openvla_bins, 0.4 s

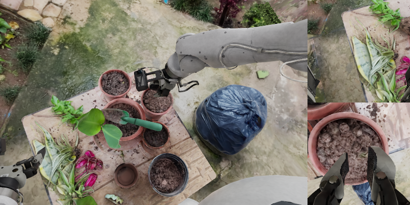R 8 -39 857, -42 44 79, -15 -89 42, 25. L -372 139 613, -26 -47 84, 97 -14 22, 121. Camera 890, 15 -44 -89

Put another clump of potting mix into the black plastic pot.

123 137 143 128 128 128 54 128 128 128 128 128 128 255
